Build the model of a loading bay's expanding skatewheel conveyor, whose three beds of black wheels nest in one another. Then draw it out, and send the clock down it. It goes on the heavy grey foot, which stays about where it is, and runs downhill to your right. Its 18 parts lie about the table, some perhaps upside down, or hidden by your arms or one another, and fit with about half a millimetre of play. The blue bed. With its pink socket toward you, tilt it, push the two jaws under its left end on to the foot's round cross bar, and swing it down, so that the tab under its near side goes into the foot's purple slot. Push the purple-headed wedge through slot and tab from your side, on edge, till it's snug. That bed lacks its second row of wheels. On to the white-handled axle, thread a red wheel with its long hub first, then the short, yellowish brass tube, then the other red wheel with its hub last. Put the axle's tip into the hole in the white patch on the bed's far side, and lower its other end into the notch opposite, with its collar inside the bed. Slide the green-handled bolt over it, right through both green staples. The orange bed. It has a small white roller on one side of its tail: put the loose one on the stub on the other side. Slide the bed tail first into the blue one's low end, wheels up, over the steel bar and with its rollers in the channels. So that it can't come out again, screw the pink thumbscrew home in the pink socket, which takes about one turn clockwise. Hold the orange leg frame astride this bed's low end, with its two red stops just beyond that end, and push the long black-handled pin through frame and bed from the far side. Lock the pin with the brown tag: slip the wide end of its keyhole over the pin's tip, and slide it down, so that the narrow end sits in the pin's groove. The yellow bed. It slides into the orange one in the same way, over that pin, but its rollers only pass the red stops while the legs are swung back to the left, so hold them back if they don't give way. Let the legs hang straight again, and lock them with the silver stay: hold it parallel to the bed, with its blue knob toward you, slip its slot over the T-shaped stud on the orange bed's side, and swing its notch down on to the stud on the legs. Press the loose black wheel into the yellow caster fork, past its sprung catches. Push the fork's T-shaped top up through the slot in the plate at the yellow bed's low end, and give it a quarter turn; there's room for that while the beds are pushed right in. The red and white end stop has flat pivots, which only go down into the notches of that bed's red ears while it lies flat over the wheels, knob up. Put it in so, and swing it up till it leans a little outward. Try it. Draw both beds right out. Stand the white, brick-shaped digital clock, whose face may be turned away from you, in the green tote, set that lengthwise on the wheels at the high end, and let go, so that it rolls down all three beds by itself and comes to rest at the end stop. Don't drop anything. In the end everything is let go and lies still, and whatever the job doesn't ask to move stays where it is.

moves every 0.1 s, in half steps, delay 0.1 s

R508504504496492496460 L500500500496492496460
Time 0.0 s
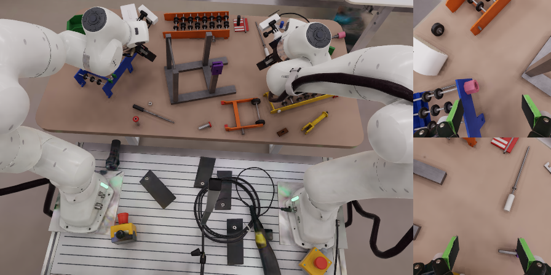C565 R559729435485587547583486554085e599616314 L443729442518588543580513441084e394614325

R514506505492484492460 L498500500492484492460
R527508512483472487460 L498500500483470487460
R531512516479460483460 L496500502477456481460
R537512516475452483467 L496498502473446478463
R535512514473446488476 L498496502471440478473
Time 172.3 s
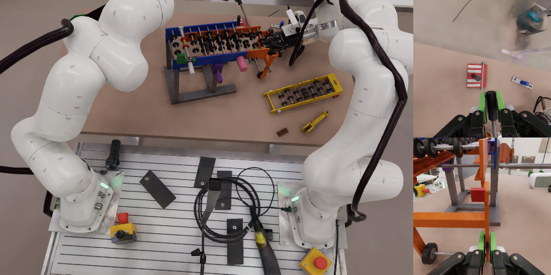C565 R547737453405514473473499596006e607651380 L532714494537587533587455521014e439650375

R498498498 L518516499
R498498498 L510506499
R498498498 L504502500
hold
hold
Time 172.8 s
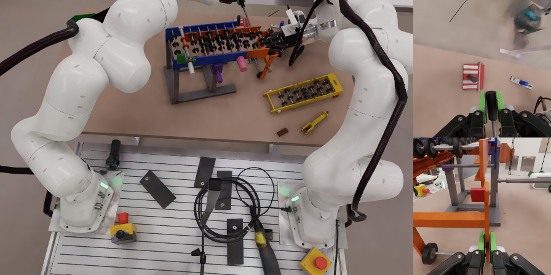C565 R547737453405514473473499596006e606651380 L534716494538587533587454520014e440652376

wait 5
R492498498
R486496499
R488498499
R496500500
hold
hold
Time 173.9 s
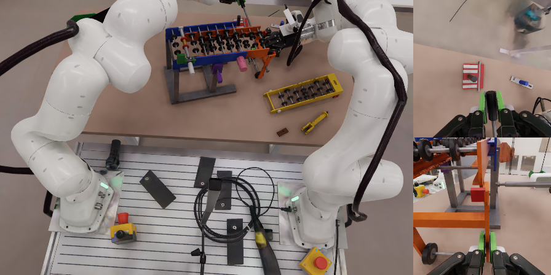C565 R545736453405515473473499596006e605650380 L534716494538587533587454521014e440652376

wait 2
R498500498
R496500498
R492500496
R492500496
R494500496
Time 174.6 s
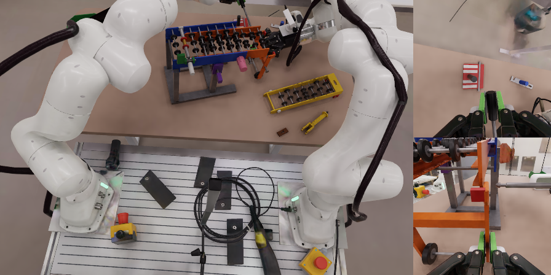C565 R544736453405514473473499596006e605650380 L534716494538587533587454521014e440652376

R496498496
R494498496
R492500496500502500495
R488500497498506500495
R488500497498506500495
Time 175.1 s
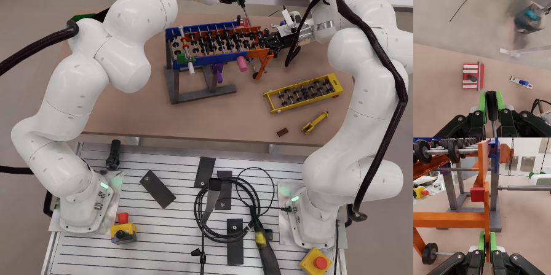C565 R542736452404513474474500597006e605649379 L534716494538587533587454521014e440652376

R486498497
R484498499502502500495
R488500499
R492500496
R496500498
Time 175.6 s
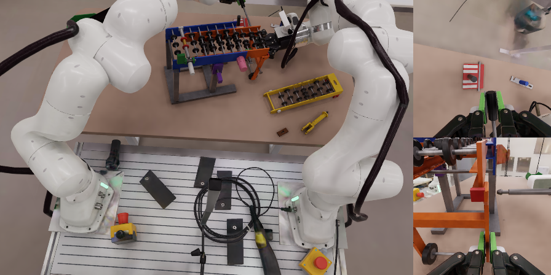C565 R539736451404513476476500597006e604648378 L534716494538587533587454521014e440652376

hold
hold
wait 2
R498500498498502500495 L500500496
R496498496 L502500494500500502490
R496498498 L500498492
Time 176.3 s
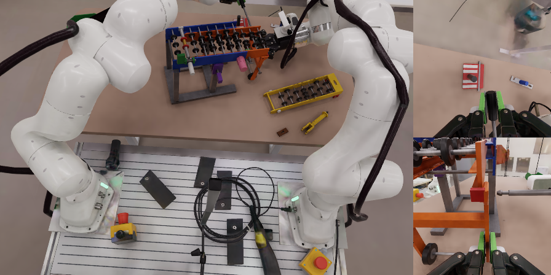C565 R539736451403513477477500597006e604647378 L534716494537587533587455520014e441652376

L499498490498500504490
L498498494
hold
hold
hold
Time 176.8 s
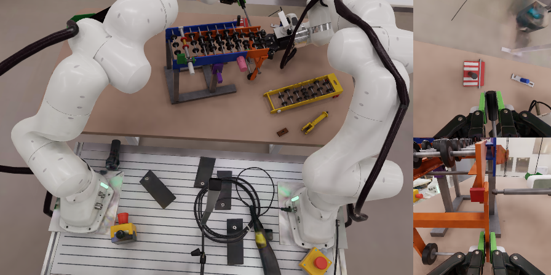C565 R538735451404513477477500597006e603647377 L534716492536588532588456521014e441652376

hold
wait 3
L500500498
hold
L500500494
L500498492
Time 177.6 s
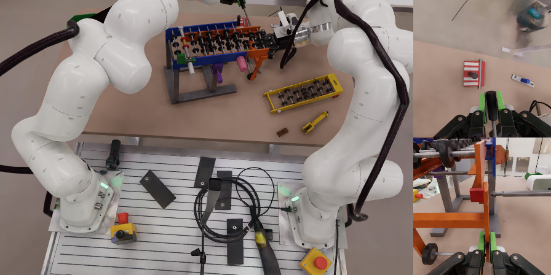C565 R538735451404513477477500597006e603647377 L535716492536588532588457521014e441652375

L501498490500500502490
L501500490
L501502488498500504490
L501500488
L501498488498500504490
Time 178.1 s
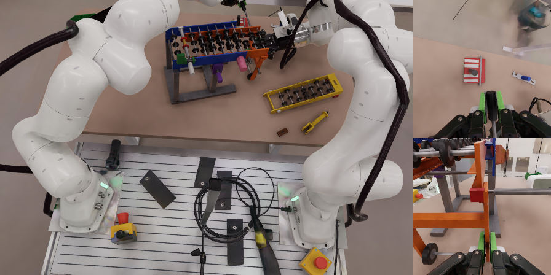C565 R538736451404513477477500597006e603647377 L535716490534588532588458521014e441651374

L501498488
L503498484498500504490
L501498484500500506490
L503500482498500506490
L501500484
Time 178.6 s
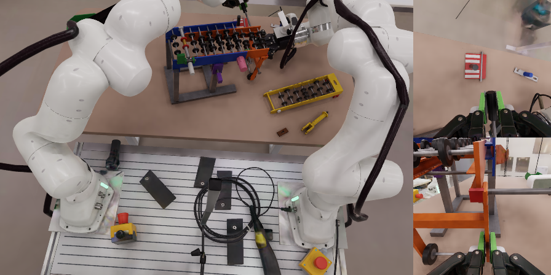C565 R538736451404513477477501597006e603647377 L536716487531590531590461521014e442650373

L501502486498500504490
L501500488
L500500492
hold
hold
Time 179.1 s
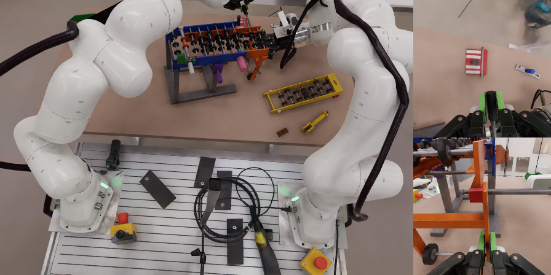C565 R538736451404513477477500597006e603647377 L536716484529590531591463521014e442649371

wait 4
L500502496500500502490
L502502492498500504490
L503502482498500506490
L505500476498500508490
L506500470498500508490
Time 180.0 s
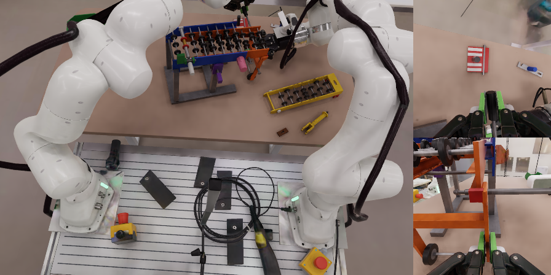C565 R538736451404513477477501597006e603647377 L536716482527591530592466521014e443649370

L506502468497500510490
L506502468497500510490
L508502467497500510490
L508502467497500510490
L506500468497498512490
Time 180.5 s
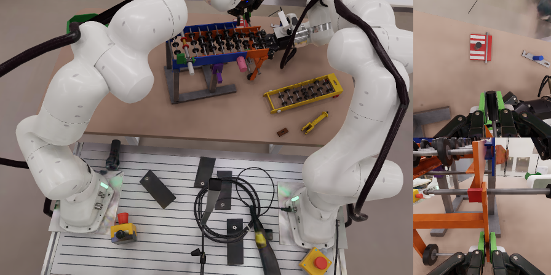C565 R538736451404513477477500597006e603647377 L539716473519594528594475522014e445648367

L506500470497498512490
L507502474499500510490
L505504482498500506490
L501504488
L502504492
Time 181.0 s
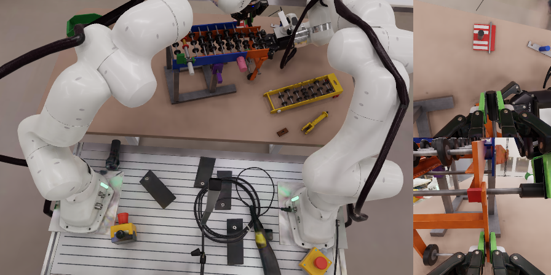C565 R538736451404513477477500597006e603647377 L540715468512596527596482522014e447648365

L500504496
L500504496
L500502498
L500502498
L500504498
L500504496
L500504496
L500504498
L500504498
L500504498
L500504498
L500504498
L500502498
R502500496494500500495 L500504498
R502500492490500499495 L500504498
R502500496 L502504496
L500504498
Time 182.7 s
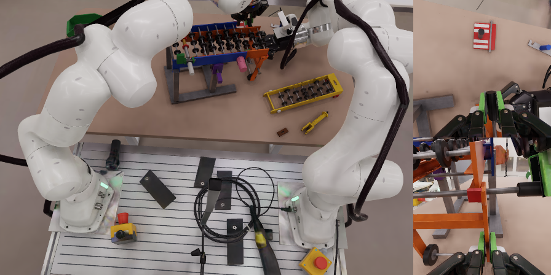C565 R538736450404512477477505597006e603647377 L540716468512596527596482522014e447648365

L500502498
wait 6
L502504494
L502504492498500504490
L503502488498500506490
L503502488498500508490
L501502488498500506490
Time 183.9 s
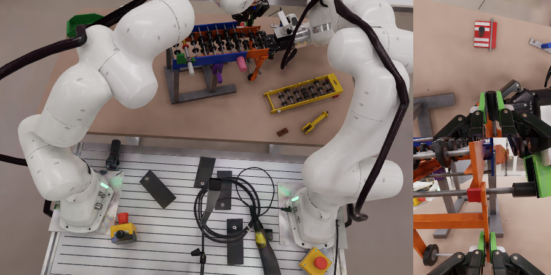C565 R538736450404513477477505597006e603647377 L540716466509596527596484522014e447649365

L501504488496500504490
L501504490498500504490
L501502490498500504490
L501502490498498504490
L501504490496498504490
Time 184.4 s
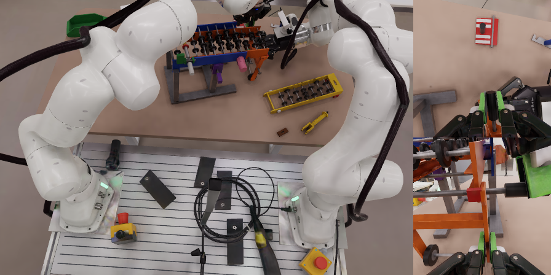C565 R539736450404513477477505597006e603647377 L541716465506596526597488522014e449650365

L501504488496500506490
L500500500500500500490
L500500500500500500490
hold
hold
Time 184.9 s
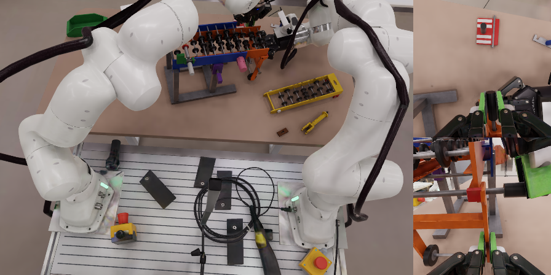C565 R538735450404513477477505597006e603647377 L540715464505596526597489522014e449651365

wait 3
L502500498
L502500496500500502490
L502500492498500504490
L504500492
L503500490498500504490
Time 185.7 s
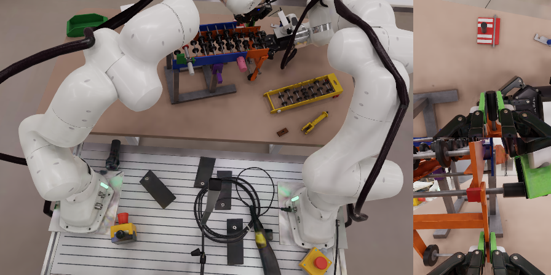C565 R538736450404513477477505597006e603647377 L541716464503597526597491522014e450652365

L503500490
L503500488
L502500496
hold
hold
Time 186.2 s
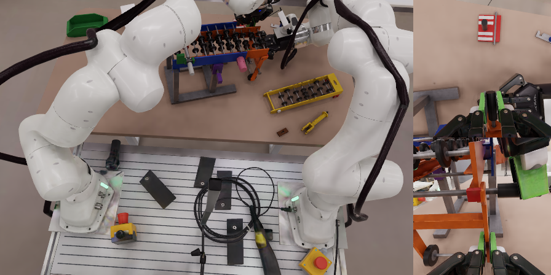C565 R538736450404513477477505597006e603647377 L541716463501597525597493522014e451653365

hold
L500498498500500500514
L500498498500500500510
L500498498500500500510
hold
R502504500504500496495 L500498502500500498500
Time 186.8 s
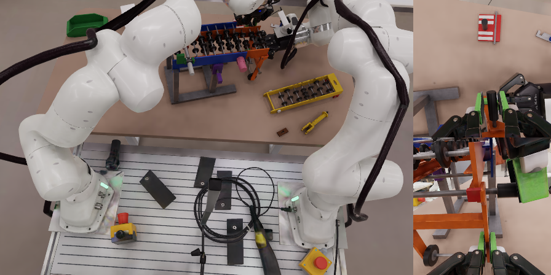C565 R538735450404512477477505597006e603647377 L541716463501597525597493522024e450653365

R504504502506500494495 L500498504498500494500
R506500502508500492521 L499500512491502482500
R508500502509500489521 L497502520484504473500
R504502500506500494520 L494502528482506469500
R502506498502500496511 L497500526482508469500
